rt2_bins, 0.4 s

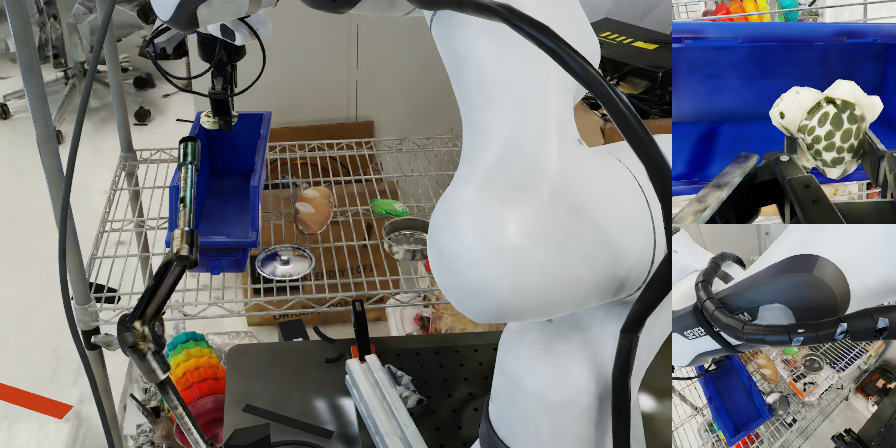R 723 348 183, 13 3 -99, 99 -1 13, 44. Camera -456 200 713, 85 -3 -53, -3 -100 0

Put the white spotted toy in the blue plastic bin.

0 129 129 124 128 128 128 240
